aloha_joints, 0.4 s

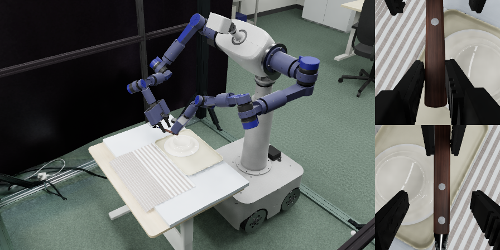R joints -5 77 56 -77 62 101 -81, 465 -113 172, -23 45 -86, 89 46 0, 50. L joints -45 89 30 -95 -60 37 -51, 441 -61 166, 23 -45 -86, -89 -46 0, 15. Camera 1280 1293 1302, -47 -68 -56, -83 56 0
[-0.792, 1.547, 0.517, -1.664, -1.044, 0.653, -0.881, 0.18, -0.095, 1.349, 0.975, -1.349, 1.075, 1.755, -1.407, 0.61]

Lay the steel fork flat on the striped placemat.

[-0.773, 1.542, 0.519, -1.663, -1.016, 0.655, -0.896, 0.00, -0.089, 1.347, 0.976, -1.361, 1.079, 1.763, -1.396, 0.61]
